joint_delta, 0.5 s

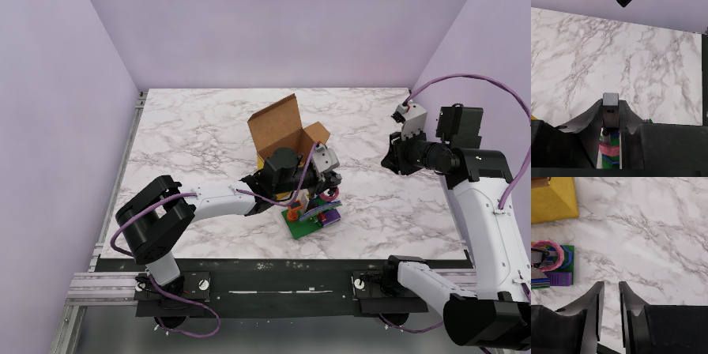R joints -5 61 66 -52 -22 -21, 271 -274 247, 65 31 -69, 43 -90 0, 18. L joints -56 100 56 36 20 4, 247 -148 197, 25 -96 -13, -97 -25 -2, 16. Camera -107 49 848, 48 -1 -88, -1 -100 0

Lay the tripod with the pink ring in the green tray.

R500500500500500500499 L506528461565510489484
